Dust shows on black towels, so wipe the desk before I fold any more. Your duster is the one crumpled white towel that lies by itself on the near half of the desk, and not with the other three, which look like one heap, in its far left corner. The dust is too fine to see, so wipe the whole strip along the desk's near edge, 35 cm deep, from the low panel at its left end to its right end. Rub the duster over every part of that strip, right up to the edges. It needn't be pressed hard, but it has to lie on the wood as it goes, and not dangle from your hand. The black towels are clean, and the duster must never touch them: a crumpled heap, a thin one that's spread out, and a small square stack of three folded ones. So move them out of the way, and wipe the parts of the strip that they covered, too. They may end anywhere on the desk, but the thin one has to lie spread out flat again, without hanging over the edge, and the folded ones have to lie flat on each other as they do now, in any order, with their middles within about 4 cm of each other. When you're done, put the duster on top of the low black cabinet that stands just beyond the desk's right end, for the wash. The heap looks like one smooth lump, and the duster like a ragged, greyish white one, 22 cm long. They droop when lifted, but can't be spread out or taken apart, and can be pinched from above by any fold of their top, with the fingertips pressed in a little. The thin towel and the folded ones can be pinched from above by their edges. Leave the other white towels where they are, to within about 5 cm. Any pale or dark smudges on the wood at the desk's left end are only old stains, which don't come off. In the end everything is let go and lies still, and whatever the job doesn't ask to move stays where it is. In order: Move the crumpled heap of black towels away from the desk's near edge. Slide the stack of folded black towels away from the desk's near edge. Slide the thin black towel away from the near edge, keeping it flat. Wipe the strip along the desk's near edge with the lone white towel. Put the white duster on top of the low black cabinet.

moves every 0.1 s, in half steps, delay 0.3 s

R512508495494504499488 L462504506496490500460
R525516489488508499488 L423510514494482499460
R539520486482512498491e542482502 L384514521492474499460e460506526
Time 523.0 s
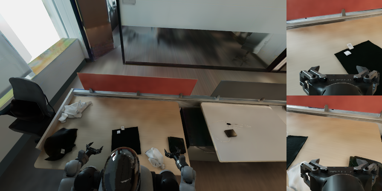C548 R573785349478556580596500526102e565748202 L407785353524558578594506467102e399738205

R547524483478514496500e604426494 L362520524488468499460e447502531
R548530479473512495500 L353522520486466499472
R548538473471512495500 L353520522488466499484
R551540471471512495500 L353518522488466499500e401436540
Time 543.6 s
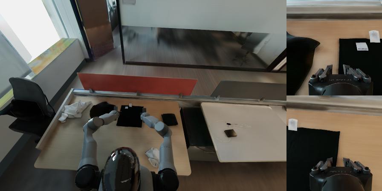C548 R514830469495576565600500508031e553719355 L435827471500575566600503496030e411710358

R496496502 L504500500
R499470492 L505466489498504500500
R500442482 L506434479496510500500
R519434468 L528424455498526502500
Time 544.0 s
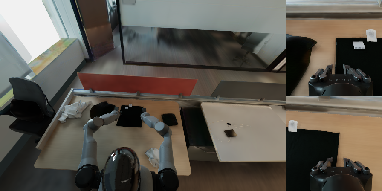C548 R514829470495575566600500507031e554718355 L437828470501576565600503495031e411708358

R532442455498502502500 L553442424496538502500
R557460430494504501500 L580466392492552503500
R574468418494506501500 L591468385494560505500
R588474409494506501500 L591468383496560504500
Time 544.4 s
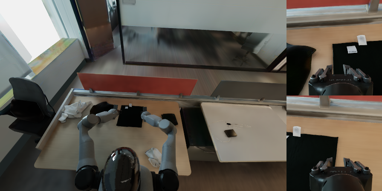C548 R517818465496575566600500507031e562708355 L440815466508576564598504482031e405696357

R587476405492506501500 L593468382496560504500
R587472407492508501500 L589466383496560504500
R588470409494508501500 L587466385496560504500
R587472407494506501500 L589468387497560506500
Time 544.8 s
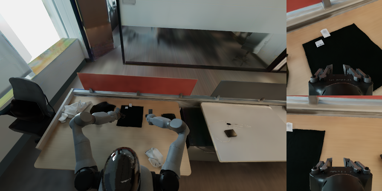C548 R532811450498577564600500502031e581696349 L458807444531578554582506443031e399682353

R589474407494506501500 L591472387497560506500
R590472409494508501500 L589476387498560504500e516476496
R590472409494508501500 L587482387500558504500e516484500
R588470409494508501500 L591488387502556502500
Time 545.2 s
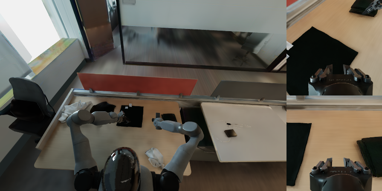C548 R550805432501580561600501497032e599687337 L477800422548581534549508413031e401671351

R590472409494508501500 L595492384506558501500
R588472411496508500500 L591500385508556501500
R588472409496508500500e567512367 L591504385506556501500
R586472409494508503500e562526355 L591508383506556503500e546514518
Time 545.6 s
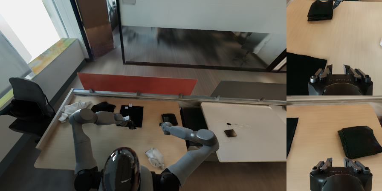C548 R569799414505582557600500491032e614681319 L495796399556582513508510401031e407667352

R586470413494510503500 L589510387508554501500e544526518
R568476433496508502500 L591510383506554499500
R545482451498506502500 L593508382506556501500
R524490476 L591508387506556503500e566540518
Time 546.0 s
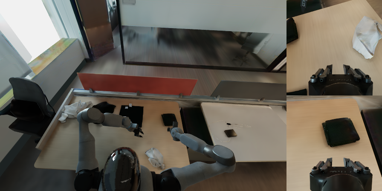C548 R585794398507584554599500487032e626682296 L512797380556583497471516405031e417666355

R505498493 L590510393506556501500e560556518
L580506412504544500500
L565502429506534499500
L531502469504518500500e519528506
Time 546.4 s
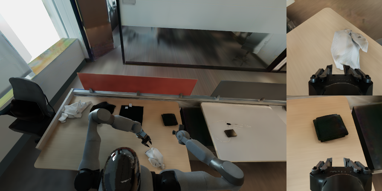C548 R596790388509585552599500483032e631690276 L533799352548584477432520430031e433672358

L507502491e495522507
L499502506
hold
hold
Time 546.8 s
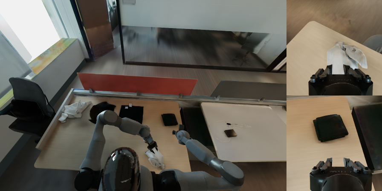C548 R596790388509585552599500483032e631690276 L544800340543585469419521446031e443678360

hold
L498526500
L498550500
L496562496e485576514
L498558500e477582512
L502532498498498498469
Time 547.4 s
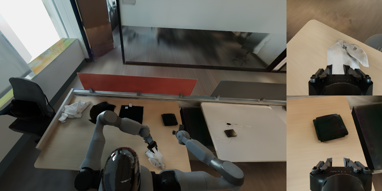C548 R596790388509585552599500483032e631690276 L544803341543585470419521445031e442682360

L498512500500498502469
L496504502500498502480
L500500500500500500491
L500500500500500500491
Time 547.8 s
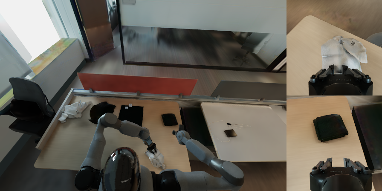C548 R596790388509585552599500483032e631690276 L544812340543585469419522445015e440693362

L500500500500500500491
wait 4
L468500503494478505491
L438500506489454509491
L420500504487446509491
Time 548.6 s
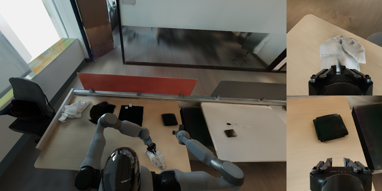C548 R596790388509585552599500483032e631690276 L544812340543585470419521445010e439693362

L421500494485446510491e391520491
L421500492483446508491e392522484
L423498490480446504491
L421498494480444502491
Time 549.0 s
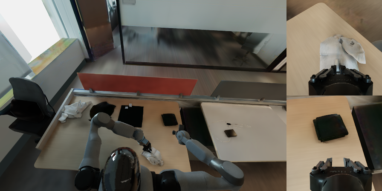C548 R596790388509585552599500483032e631690276 L531812344547586479441513420010e425693361

L423498495482444502491e411496469
L425498493482446502491e422484465
L421498498482446500491
L419500498482444498491
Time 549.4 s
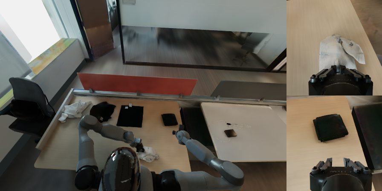C548 R596790388509585552599500483032e631690276 L515812345551585489480499402010e402697356

L423500495482444498491e420492448
L425498493481444496491e428486445
L422496500483444496491
L421498498483444494491
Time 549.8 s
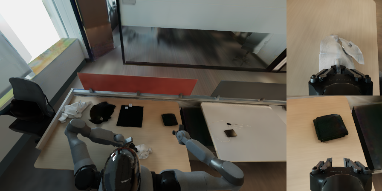C548 R596790388509585552599500483032e631690276 L498813346554584500522486403009e384697346

L425498495485444489491
L413500494489442493491
L403500495494440497491e436492400
L401498496496442496491e443490395
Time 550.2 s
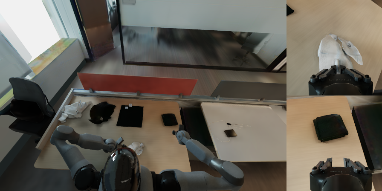C548 R596790388509585552599500483032e631690276 L481812347555583513558474423009e367696331

L397498496496442498491
L389498499498462504491
L387496499503484508491
L382496508505490510491
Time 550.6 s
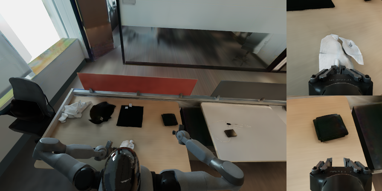C548 R596790388509585552599500483032e631690276 L463813347549582530582469451009e355696312

L380500508503488510491
L375498514505486510491
L371498513505488512491
L362502508504488516491
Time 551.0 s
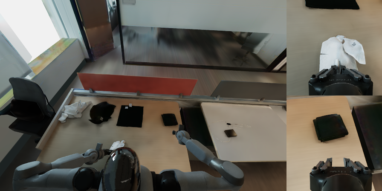C548 R596790388509585552599500483032e631690276 L436813346537584539591475468009e347700272

L356500508504488518491
L350500509504486518491
L346500507504486518491
L346502505504488518491
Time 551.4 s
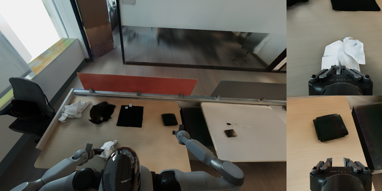C548 R596790388509585552599500483032e631690276 L413812348528585544595483473009e351703249

L344502505504486518491
L344500505502486518491
L344500505502486518491
L344500505502486520491e505510491
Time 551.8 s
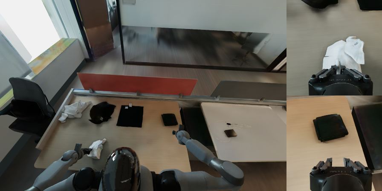C548 R596790388509585552599500483032e631690276 L384812349514587548598495481009e355700238

L343500501500488520491e502514496
L346498505502488518491
L342498505502486518491
L344498505500488518491
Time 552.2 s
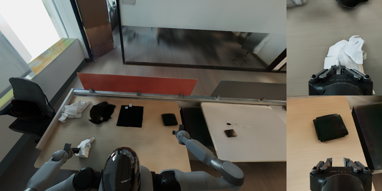C548 R596790388509585552599500483032e631690276 L354812350498587550599508490009e356700236

L344498505500492518491
L342498504500496520491
L341498500500496520491e486514540
L347500499500498518491e486516544
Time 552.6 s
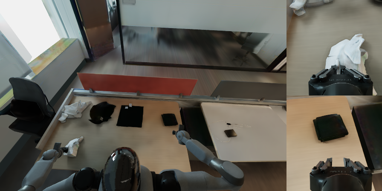C548 R596790388509585552599500483032e631690276 L320812352482585550598522498009e354701240

L349498499500498518491
L355498496498496516491
L363498495498496516491
L378496488499498514491
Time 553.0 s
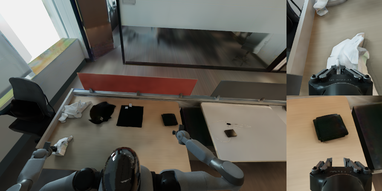C548 R596790388509585552599500483032e631690276 L291812353471582550594534498009e351703250

L391498477499498512491
L426500439499496508491
L459496410499498506491
L482502381
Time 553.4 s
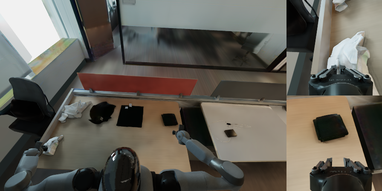C548 R596790388509585552599500483032e631690276 L267812354463578550590543499009e348702261

L494502382
L500500401
L500500420e518508440
L502498462e513510467
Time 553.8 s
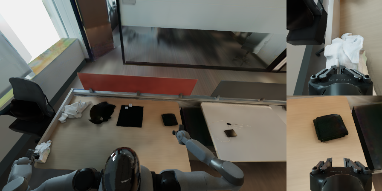C548 R596790388509585552599500483032e631690276 L258812334460577549589546499009e349703255

L501498492
L503496510
L502498504
L502498504
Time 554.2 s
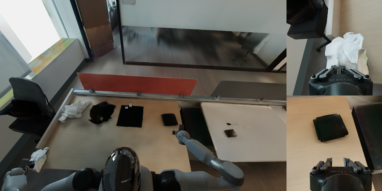C548 R596790388509585552599500483032e631690276 L258812320460578549589546500009e352703245

hold
hold
hold
hold
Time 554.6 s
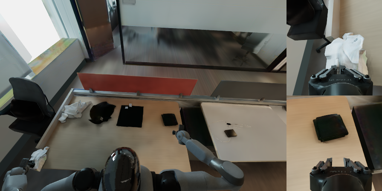C548 R596790388509585552599500483032e631690276 L258812321460577549589546500009e352703245

L540500496499500494491
L580502496499500490491
L612502499501500488491
L631502505500502484491e541504422
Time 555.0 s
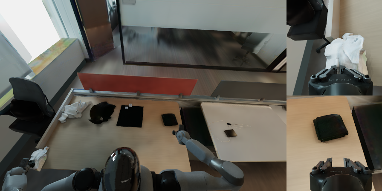C548 R596790388509585552599500483032e631690276 L260811321461578549589545500009e353703243

L645502506500504482491e548516419
L652500511504502481491
L660498510504502481491
L661498506502502482491
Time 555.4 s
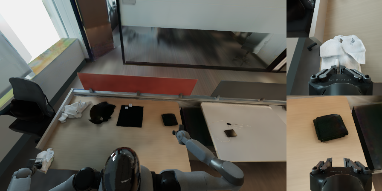C548 R596790388509585552599500483032e631690276 L280812318467582548593537500009e359701230

L663498504500508480491e551514443
L663498504500514480491e549518447
L659496506502518482491
L661498504500522482491
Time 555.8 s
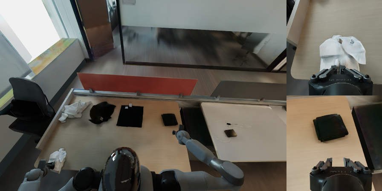C548 R596790388509585552599500483032e631690276 L311812318478585548597525499009e368700218

L662500496498522480491
L660500496498524480491e528504477
L658500496498524482491e526512479
L659498500498522482491
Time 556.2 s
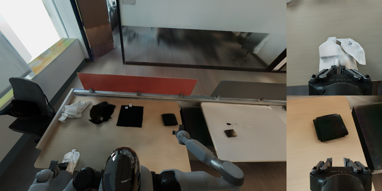C548 R596790388509585552599500483032e631690276 L343812318496587550598512487009e376701210

L661498498496522480491
L660500494494522480491
L658500495494524482491e491514509
L658498495494524482491e483520516
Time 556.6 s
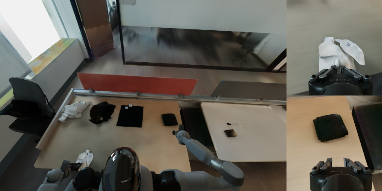C548 R596790388509585552599500483032e631690276 L370812317513587548596501473009e379701207

L656496497492522483491
L650496497492522485491
L644496498493522487491
L636496495491522489491e435530579
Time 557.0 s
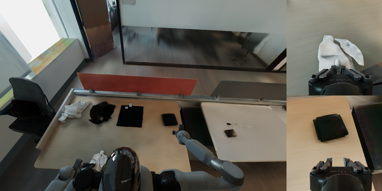C548 R596790388509585552599500483032e631690276 L406813316533586539589485456009e376703210

L634496495491522491491e427534600
L632498493491522493491
L632496493489520491491
L628496493489520491491e431538694
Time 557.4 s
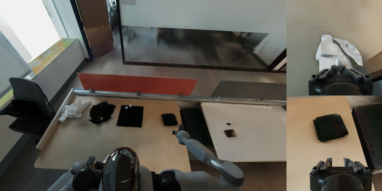C548 R596790388509585552599500483032e631690276 L434813315545585527580475445009e365709224

L622500490491522495491e462558689
L622500490492518497491
L630500489489512495491e522596661
L638502490489508493491e547612650
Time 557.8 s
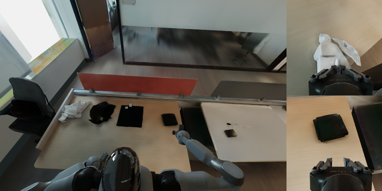C548 R596790388509585552599500483032e631690276 L461812315553584514570466437009e353720254

L631504499491506493491e561610627
L611504509495506494491e564594600
L548504541500498496491
L504504566504490498491
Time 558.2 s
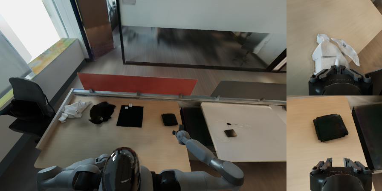C548 R596790388509585552599500483032e631690276 L484812314558581506565459436009e356736279

L449506555506490503491
L414504529507494505491e443400498
L387504511507496509491e434364486
L378502504507500509491
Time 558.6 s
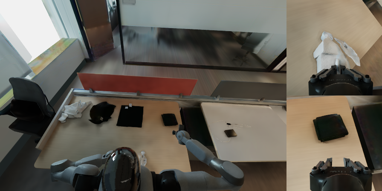C548 R596790388509585552599500483032e631690276 L493812322560580507565457437009e361743290

L374502502507492509491
L372502505509484509491
L373502500507484509491
L373504498507484509491
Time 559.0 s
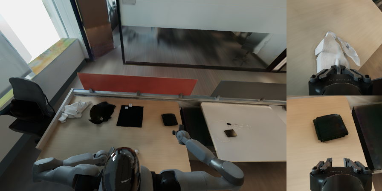C548 R596790388509585552599500483032e631690276 L470812325556582514569464437009e350717286

L371504501507482509491
L367506499505482512491
L363506501507482511491
L361506502507480511491e528414519
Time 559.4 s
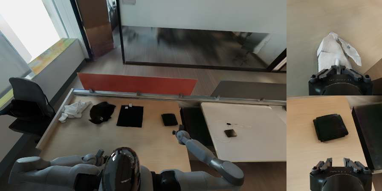C548 R596790388509585552599500483032e631690276 L445811326549583526578472444009e348687281

L354508502506480516491e528426523
L350506503506480518491
L342506504506478520491
L337506502504478520491
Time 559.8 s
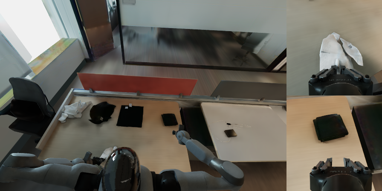C548 R596790388509585552599500483032e631690276 L418812327539584537587480454009e352667282

L336504504504478520491
L334502504504478520491
L336502506504478520491e507490513
L336500506504478522491e503496514
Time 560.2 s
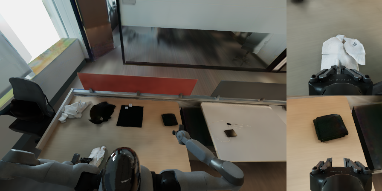C548 R596790388509585552599500483032e631690276 L388812328523586545594493467009e356658283

L338500504502480522491
L336500504502480520491
L336500506502478520491
L336498506502478520491
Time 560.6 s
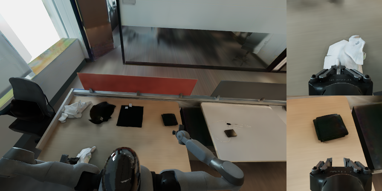C548 R596790388509585552599500483032e631690276 L356812329503587550598506482009e357657285

L338496508502486520491
L336496506500492520491
L334496504500494522491
L334496504500496522492
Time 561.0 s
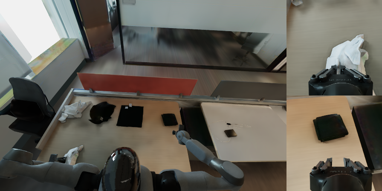C548 R596790388509585552599500483032e631690276 L325812330485585550598519496009e356660284

L340496504500498520492e483552510
L344494503500498520492e483556510
L352494505500500520492
L356492504500500518492
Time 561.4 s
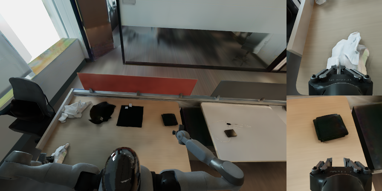C548 R596790388509585552599500483032e631690276 L294812331473583550595532499009e352669284

L383492516499500514492
L408490527499498514492
L451490553501498508492
L479492570
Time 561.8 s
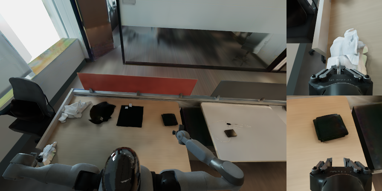C548 R596790388509585552599500483032e631690276 L268813332464579549591542499009e349681284

L493492551
L496494517
hold
hold
